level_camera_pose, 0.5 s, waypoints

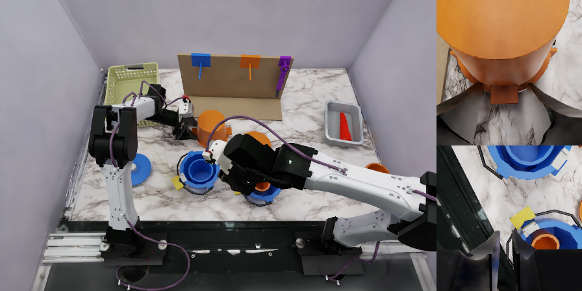R 47 665 248, -51 83 22, 40 1 92, 15. L -90 808 524, 91 42 0, 0 0 -100, 57. Camera 852, 0 87 49, 100 0 0
R512666312449583522540501592015 L478702381591542500500500400057

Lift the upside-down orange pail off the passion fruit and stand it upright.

R512666312449583522540500592014 L477703381590544500501500400056
